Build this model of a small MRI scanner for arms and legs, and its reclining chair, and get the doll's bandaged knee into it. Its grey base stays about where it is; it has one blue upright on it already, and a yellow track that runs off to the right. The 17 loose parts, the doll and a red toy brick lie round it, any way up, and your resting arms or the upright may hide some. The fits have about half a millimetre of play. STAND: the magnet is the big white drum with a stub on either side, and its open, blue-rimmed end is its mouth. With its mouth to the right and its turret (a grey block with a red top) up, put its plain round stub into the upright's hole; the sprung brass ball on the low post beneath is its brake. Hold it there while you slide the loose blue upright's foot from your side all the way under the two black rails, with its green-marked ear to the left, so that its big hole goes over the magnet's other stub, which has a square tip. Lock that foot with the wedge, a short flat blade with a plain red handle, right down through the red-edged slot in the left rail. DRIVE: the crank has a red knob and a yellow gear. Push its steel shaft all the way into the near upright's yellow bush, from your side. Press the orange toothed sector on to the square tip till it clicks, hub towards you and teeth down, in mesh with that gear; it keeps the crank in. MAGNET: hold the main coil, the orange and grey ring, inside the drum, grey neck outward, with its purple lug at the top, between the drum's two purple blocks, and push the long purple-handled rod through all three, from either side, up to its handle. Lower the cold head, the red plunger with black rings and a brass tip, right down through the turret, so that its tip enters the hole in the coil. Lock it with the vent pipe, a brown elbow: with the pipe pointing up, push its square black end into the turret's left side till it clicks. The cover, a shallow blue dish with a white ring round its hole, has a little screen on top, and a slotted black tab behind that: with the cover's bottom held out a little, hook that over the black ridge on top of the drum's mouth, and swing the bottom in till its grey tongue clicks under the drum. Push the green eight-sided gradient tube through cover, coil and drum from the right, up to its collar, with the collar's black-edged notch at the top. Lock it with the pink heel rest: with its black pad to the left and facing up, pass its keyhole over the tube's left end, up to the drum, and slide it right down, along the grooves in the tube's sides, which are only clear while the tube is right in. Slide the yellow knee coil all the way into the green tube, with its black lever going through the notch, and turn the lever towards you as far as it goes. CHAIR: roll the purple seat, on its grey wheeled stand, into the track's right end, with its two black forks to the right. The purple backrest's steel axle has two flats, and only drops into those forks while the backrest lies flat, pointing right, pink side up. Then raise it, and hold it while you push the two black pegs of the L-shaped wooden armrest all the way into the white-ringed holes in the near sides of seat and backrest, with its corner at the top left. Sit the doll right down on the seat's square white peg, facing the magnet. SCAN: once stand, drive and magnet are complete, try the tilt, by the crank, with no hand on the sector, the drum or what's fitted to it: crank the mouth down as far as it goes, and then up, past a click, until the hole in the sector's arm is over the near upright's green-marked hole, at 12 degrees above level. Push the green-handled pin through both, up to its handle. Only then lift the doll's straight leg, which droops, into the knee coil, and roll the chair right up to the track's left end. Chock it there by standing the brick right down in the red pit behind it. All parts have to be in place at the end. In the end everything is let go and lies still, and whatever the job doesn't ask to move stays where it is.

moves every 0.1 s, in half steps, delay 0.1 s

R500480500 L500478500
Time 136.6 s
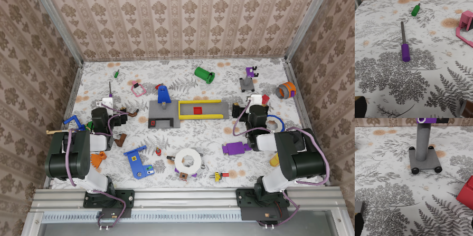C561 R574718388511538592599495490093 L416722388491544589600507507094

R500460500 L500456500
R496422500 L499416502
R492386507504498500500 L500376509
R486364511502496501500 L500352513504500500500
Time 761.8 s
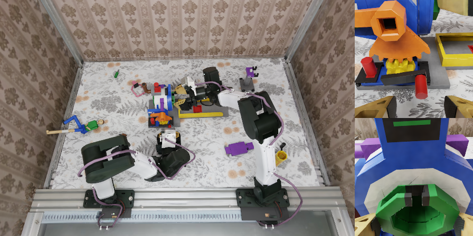C561 R489708390403523497497503600062 L484720355498526597600500502042

R491500505506502501490 L479458497498498499500
R491500505506502501490 L462452502497496496500
R491500505506502501490 L436464505495494497500
R491500505506502501490 L413484505489494504500
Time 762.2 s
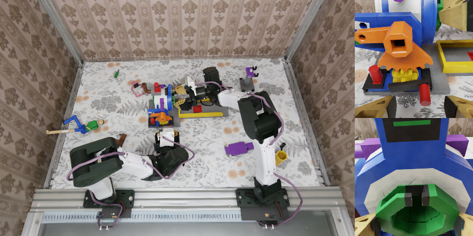C561 R489708390403523497497503600062 L481714355498526597600499502042

R491500505506502501490 L402500506486492507500
R491500505506502501490 L408502507486494507500
R491500505506502501490 L414504508484496506500
R491500505506502501490 L413504512481498507500
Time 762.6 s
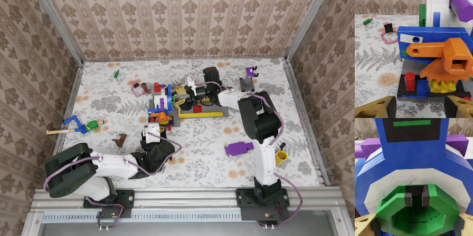C561 R489708390403523496497503600062 L467711356493529595600498508042

R491500505506502501490 L416502518480498508506
R491500505506502501490 L418502523479500508506
R491500505506502501490 L428504530478500509500
R491500505506502501490 L435506535476502509500
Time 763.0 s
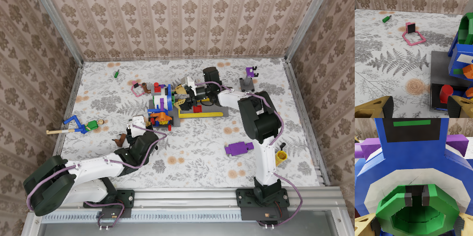C561 R489708390403523496497503600062 L452708361486535593599498516048

R491500505506502501490 L448502544477504507500
R491500505506502501490 L459486554481506502500
R491500505506502501490 L472468569486506498500
R491500505506502501490 L477464576486506496500
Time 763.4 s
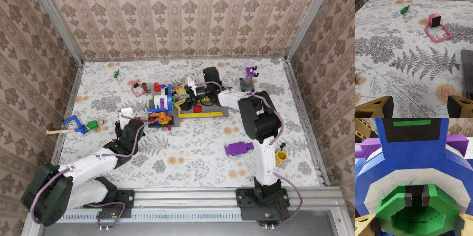C561 R489708390403523496497503600062 L440709368479544587598503522048

R491500505506502501490 L490478557487508498500
R491500505506502501490 L490482557487508498505
R491500505506502501490 L487482565487506498505
R491500505506502501490 L481476568490502498500
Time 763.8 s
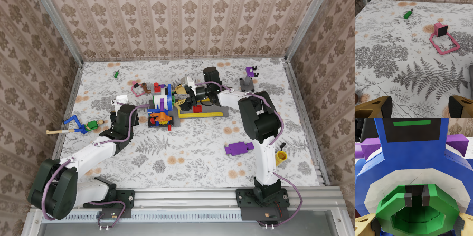C561 R489708390403523496497503600062 L435705378478550584597504523051

R491500505506502501490 L482470576491502496500
R491500505506502501490 L485470575489502495500
R491500505506502501490 L482472576489502495500
R491500505506502501490 L482472576489500495500
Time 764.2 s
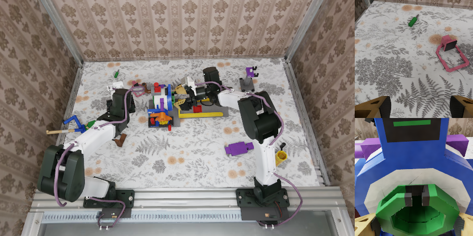C561 R489708390403523496497503600062 L431701390476554581596503526052

R491500505506502501490 L481476573488500497500
R491500505506502501490 L482478571488500497500
R491500505506502501490 L487486551490502498500
R491500505506502501490 L487490541491502496500
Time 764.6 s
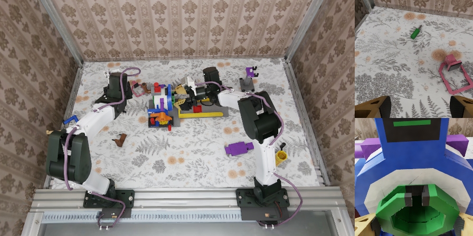C561 R489708390403523496497503600062 L427697402474558577596503529052

R491500505506502501490 L490492535491502496500
R491500505506502501490 L491488538493500497500
R491500505506502501490 L493488534495500497500
R491500505506502501490 L493490528
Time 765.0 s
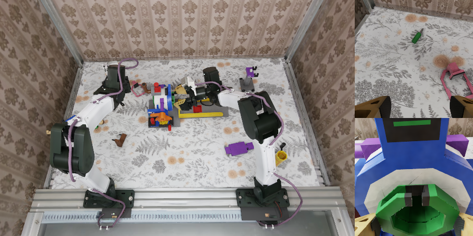C561 R489708390403523496497503600062 L426696407474561575595504530052

R491500505506502501490 L492492525495500496500
R491500505506502501490 L491492524
R491500505506502501490 L492492525
R491500505506502501490 L493492523
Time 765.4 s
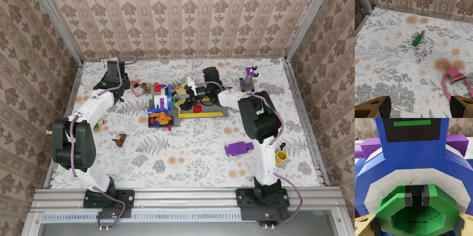C561 R489708390403523496497503600062 L425695410473563573595504531052

R491500505506502501490 L494492522497500496500
R491500505506502501490 L496492518
R491500505506502501490 L496494514
R491500505506502501490 L496496509
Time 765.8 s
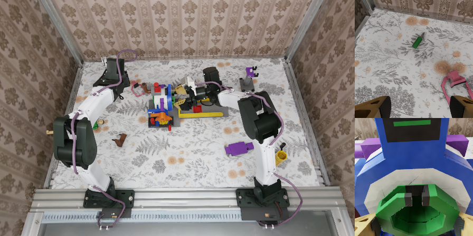C561 R489708390403523496497503600062 L425695412473564572595505531052

R491500505506502501490 L496496509
R491500505506502501490 L498496510
R491500505506502501490 L499496506
R491500505506502501490 L503498504
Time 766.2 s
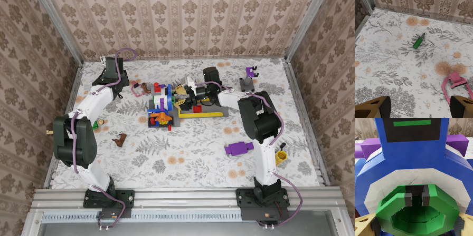C561 R489708390403523496497503600062 L424695412474564572595504531052

R491500505506502501490
R491500505506502501490
R491500505506502501490
R491500505506502501490
R491500505506502501490
R491500505506502501490
R491500505506502501490 L492494527496498498500
R491500505506502501490 L484486557493494497500
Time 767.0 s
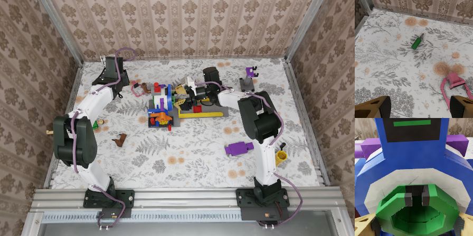C561 R489708390403523496497503600062 L424694413474564572595503531052

R491500505506502501490 L483488554493494497500
R491500505506502501490 L483498545489492495500
R491500505506502501490 L487508536483490494500
R491500505506502501490 L492512545482488491500
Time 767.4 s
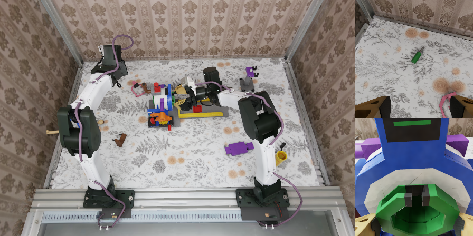C561 R489708390403523496497503600062 L422691424473565571594503534052

R491500505506502501490 L493520539480486491500
R491500505506502501490 L505536522476486491500
R491500505506502501490 L514544513474484490500
R491500505506502501490 L529562496473482487500
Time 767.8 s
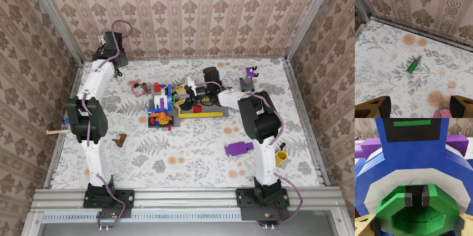C561 R489708390403523496497503600062 L421690434472570565592501539052

R491500505506502501490 L541576484471480486500
R491500505506502501490 L549584468472482489500
R491500505506502501490 L557580463476484491500
R491500505506504501490 L553570459481484493500
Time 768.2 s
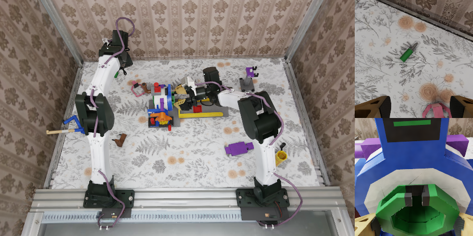C561 R489708390403523496497503600062 L426699435472579555589498546052

R491500505506502501490 L545562462485484495500
R491500505506502501490 L535562463486486498500
R491500505506502501490 L530568461484486501500
R491500505506502501490 L527568462484488501500
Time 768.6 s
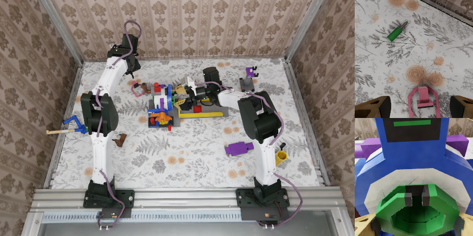C561 R489708390403523496497503600062 L433704432475582551586495551052

R491500505506502501490 L526566464485490504500
R491500505506502501490 L523562465487490505500
R491500505506504501490 L523558466487490505500
R491500505506502501490 L519554469488492506500
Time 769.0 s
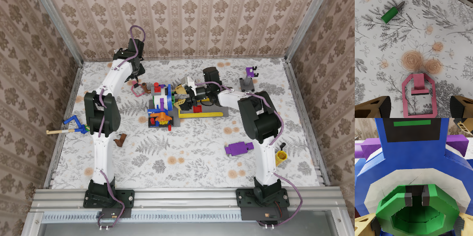C561 R489708390403523496497503600062 L438710428475585547584495554052

R491500505506502501490 L516550470490492506500
R491500505506504501490 L510544474490494506500
R491500505506504501490 L508536477492494507500
R491500505506502501490 L509532482495494506500
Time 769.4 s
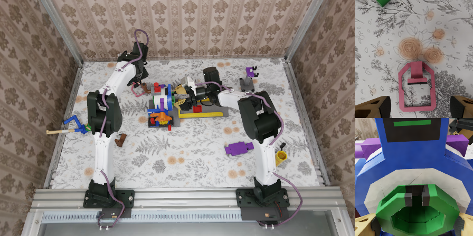C561 R489708390403522496497503600062 L441714426475586544583495555052

R491500505506502501490 L509534480492494507500
R493500506506502501490 L510538478492496507500
R493500506506502501490 L511540477492496507500
R491500505506502501490 L508538477492496507500
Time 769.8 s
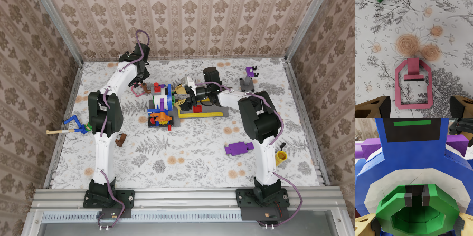C561 R489709390403522496497503600062 L442715426476587544582495556052

R491500505506502501490 L505532480494496508500
R493500506506504501490 L502526486494496508500
R493500506506504501490 L501526485494496508500
R491500505506502501490 L501526485494498508500
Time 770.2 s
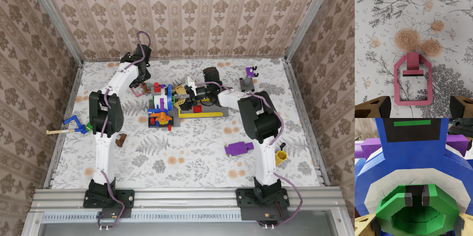C561 R489709390403522496497503600062 L443716425476587543582495557052

R491500505506502501490 L501524485496498509500
R493500506507502499490 L500522487496498509500
R493500506507502499490 L499514493497498505500
R493500506507502499490 L498504499
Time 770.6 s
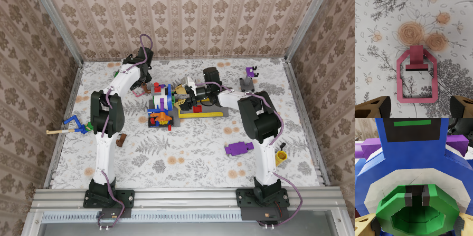C561 R489709390403522496497503600062 L444719423473587541582499557052

R493500506507502499490 L496502500
R493500506507502499490
R491498505507502499490
R493500506507502499490
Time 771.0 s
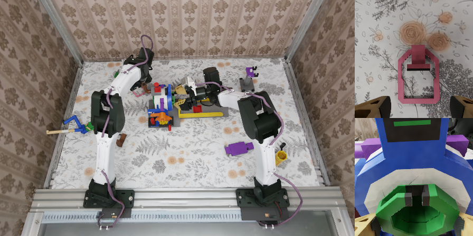C561 R489709390403522496497503600062 L443719423472587540581500558052

R493500506507502499490
R491500505507502499490
R491498505507502499490
R493498506507502499490 L490512511
R493500506507502499490 L480526519
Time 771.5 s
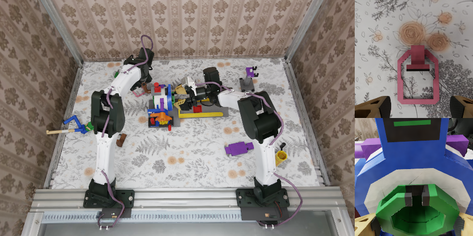C561 R489709390403522496497503600062 L443719423472587541581499558052

R493500506507502499490 L480538524
R491498505507502499490 L479544525
R493500506507502499490 L482534520
R493500506507502499490 L487526518
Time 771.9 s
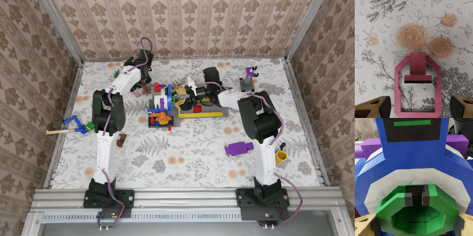C561 R489709390402522496497503600062 L441725425471587540581500559052

R491500505507502499490 L491520518
R493500506507504499490 L492520516
R493500506507502499490 L490522515
R491500505507502499490 L492514512
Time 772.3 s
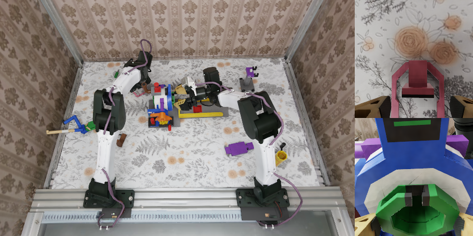C561 R489709390402522496497503600062 L440728427471587541581500559052

R491500505507502499490 L492512512
R493500506507502499490 L492512512
R493500506507502499490 L491514514
R493500506507502499490 L491516514
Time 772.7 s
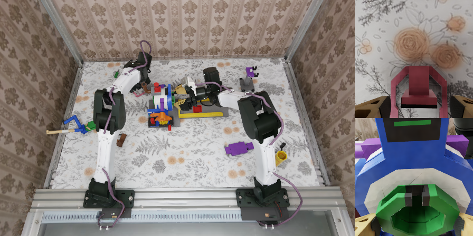C561 R489709390402522496497503600062 L440730428470586541581500559052

R493500506507504499490 L495512511
R491500505507502499490 L498506508
R493500506507502499490 L500500509
R493498506507502499490 L500498509
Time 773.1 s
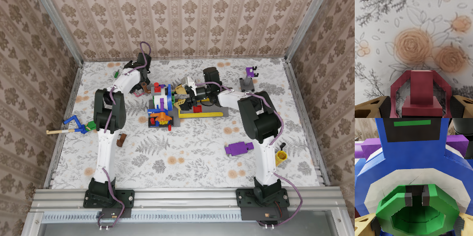C561 R489709390402522496497503600062 L439732429470587540581500559052

R493500506507502499490 L500498509
R493500506507504499490 L498498508
R491500505507502499490 L500498509
R493500506507502499490 L501496507
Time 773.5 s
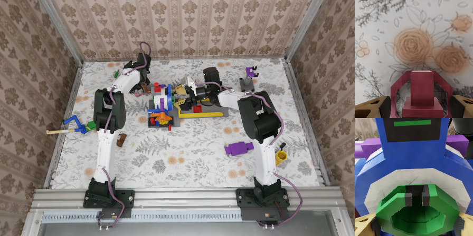C561 R489709390402522496497503600062 L438733429470587540581501559052

R493500506507502499490 L503494508
R493500506507502499490 L505494504
R493498506506502501490 L503494504
R493500506504504500490
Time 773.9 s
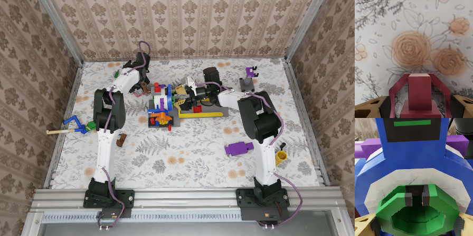C561 R489709390402522496497503600062 L439732429472587540582500558052

R493500506507502499490
R493498506507502499490
R493498506507504499490 L500498500502498501460
R493500506507504499490 L500498500502498501460
R493500506505502498490 L500498500500498500467
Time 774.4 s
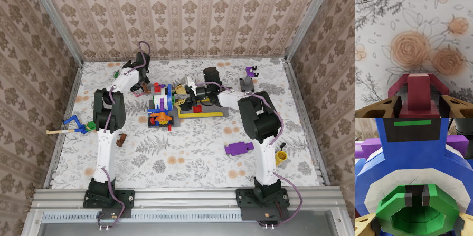C561 R489709390402522496497503600062 L439732430472587541582499558029

R493500506507502499490 L500498500500498500476
R493500506507504499490 L500498500500498500476
R493500506505502498490 L499500497499498502476
R493500506505502498490 L499502497
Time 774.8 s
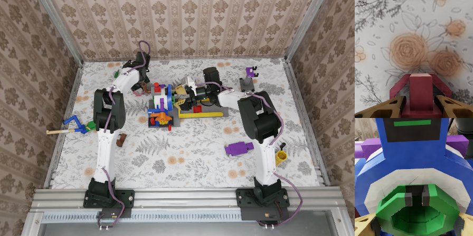C561 R489709390402522496497503600062 L439732430472587541582499558025

R493500506507502499490 L499502497
R493500506505504498490 L499502497
R493500506505504498490 L498504495
R493500506507504499490 L499504493
R493500506505502498490 L498502495
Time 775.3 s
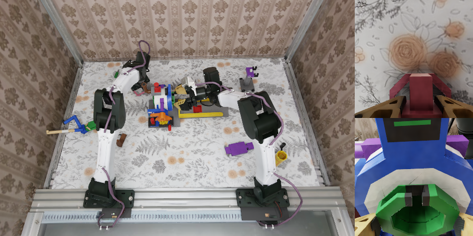C561 R489709390402522496497503600062 L439732430472587541581498558025

R493500506507504499490 L496502494
R493500506507504499490 L495502496
R493500506505502498490
R493500506507502499490
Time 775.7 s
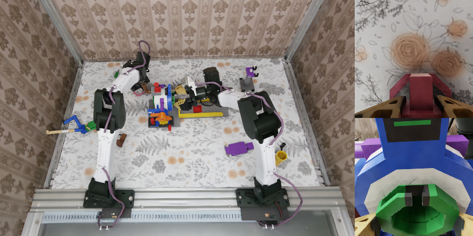C561 R489709390402522496497503600062 L438732430472587541581499558025

R493500506507504499490
R493500506505504498490
R493500506505504498490
R493498506507502499490 L501476498
R493500506507502499490 L499452497
R493500506505504498490 L503448493497498492490
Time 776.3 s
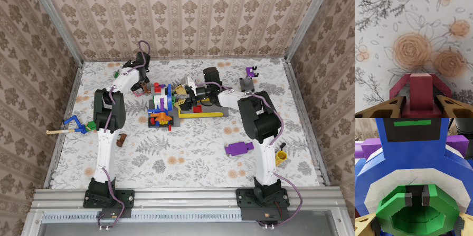C561 R489709390402522496497503600062 L438731429471587540581500559025

R493500506505504498490 L506450487495494482490
R493500506505502498490 L511466472488488470490
R493500506505504498490 L516470461482484458490
R493500506507504499490 L517472455481480451490
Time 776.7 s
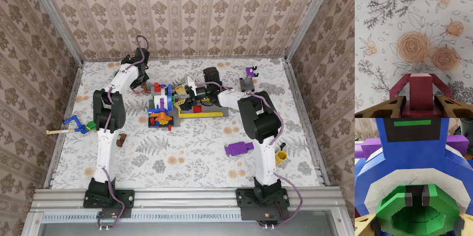C561 R489709390402522496497503600062 L439726428475590536579497561025

R493500506505502498490 L517474450478478448490
R493500506505504498490 L521474446477478445490
R493500506505504498490 L527462448478476443490
R493500506505504498490 L531456453481476442490
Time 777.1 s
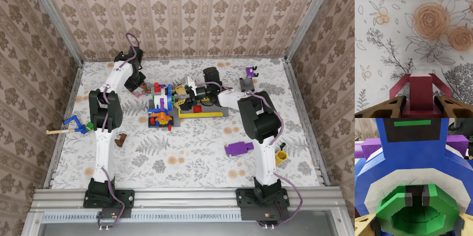C561 R489709390402522496497503600062 L439727421490597523570491571025

R493500506507504499490 L531448453481476442490
R493500506505502498490 L532446451482476440490
R493500506505502498490 L535440450482476440490
R493500506505504498490 L535434450484476439490
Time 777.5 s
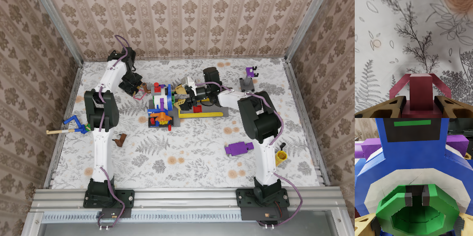C561 R489709390402522496497503600062 L440727415509599511557486581025

R493500506505504498490 L536430444483478439490
R493500506505504498490 L536428442483478439490
R493500506505504498490 L537428445483476439490
R493500506505504498490 L537428445483476439490
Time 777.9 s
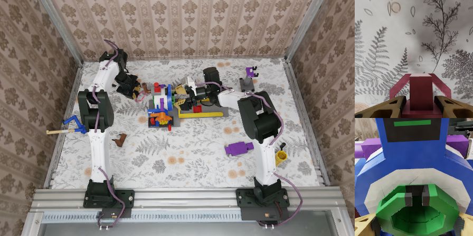C561 R489709390402522496497503600062 L442725409530595504542484589025

R493500506507502499490 L539428446483476439490
R493500506505504498490 L537426449484478439490
R493500506505504498490 L537424455486478440490
R493500506505504498490 L536424462490478442490
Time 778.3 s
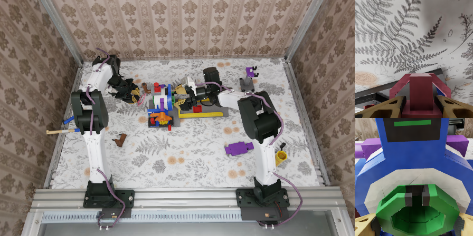C561 R489709390402522496497503600062 L444724401550587497527488596025

R493500506505504498490 L534426465491478445490
R493500506505504498490 L533426472494480448490
R493500506505504498490 L531426477497480450490
R493500506505504498490 L529426481500482453490
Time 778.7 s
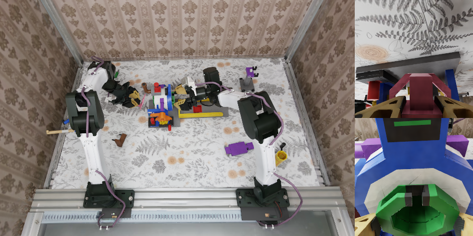C561 R489709390402522496497503600062 L446722395565576495515494599026

R493500506505504498490 L526426482501482456490
R493500506505504498490 L525426485502484459490
R493500506505504498490 L522428486502486459490
R493500506505504498490 L521430488503486461490
